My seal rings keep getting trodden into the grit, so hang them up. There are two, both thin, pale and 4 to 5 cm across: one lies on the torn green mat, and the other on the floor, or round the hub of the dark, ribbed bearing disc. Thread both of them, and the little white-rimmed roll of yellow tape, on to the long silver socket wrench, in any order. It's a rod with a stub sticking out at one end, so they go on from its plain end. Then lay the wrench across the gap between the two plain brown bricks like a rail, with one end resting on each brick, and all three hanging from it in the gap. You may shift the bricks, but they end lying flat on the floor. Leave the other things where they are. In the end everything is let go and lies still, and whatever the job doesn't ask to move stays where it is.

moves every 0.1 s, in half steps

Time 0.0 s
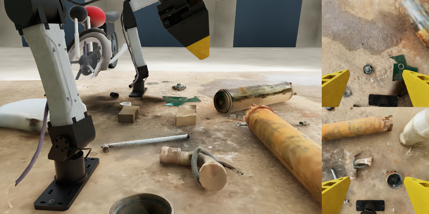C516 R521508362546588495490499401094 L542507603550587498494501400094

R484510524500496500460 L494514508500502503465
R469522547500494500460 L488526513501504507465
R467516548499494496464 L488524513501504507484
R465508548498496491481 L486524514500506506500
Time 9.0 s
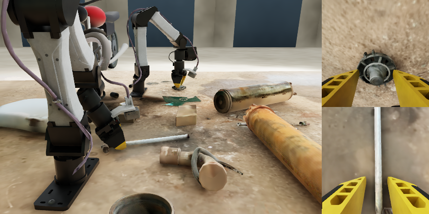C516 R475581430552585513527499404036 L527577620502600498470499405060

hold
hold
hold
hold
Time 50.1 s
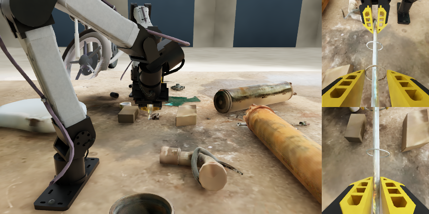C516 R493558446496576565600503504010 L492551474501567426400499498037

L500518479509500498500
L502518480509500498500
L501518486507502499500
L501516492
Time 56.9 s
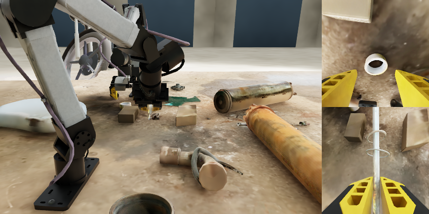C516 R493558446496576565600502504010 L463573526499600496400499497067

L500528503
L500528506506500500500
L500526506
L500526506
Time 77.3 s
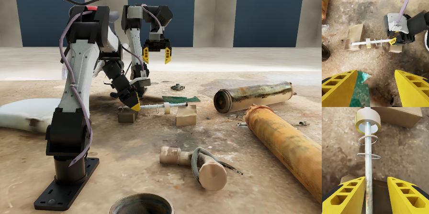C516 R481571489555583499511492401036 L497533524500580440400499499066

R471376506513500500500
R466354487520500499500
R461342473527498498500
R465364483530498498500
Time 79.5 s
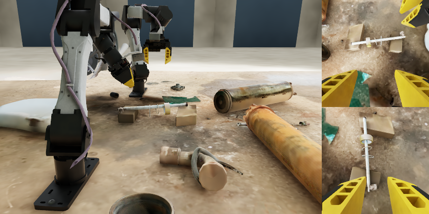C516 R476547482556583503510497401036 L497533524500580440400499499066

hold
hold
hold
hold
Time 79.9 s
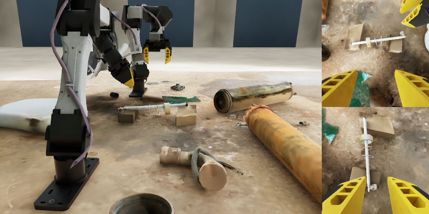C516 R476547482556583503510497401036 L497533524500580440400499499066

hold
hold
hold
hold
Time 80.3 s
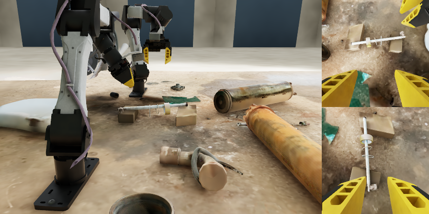C516 R476547482556583503510497401036 L497533524500580440400499499066

done
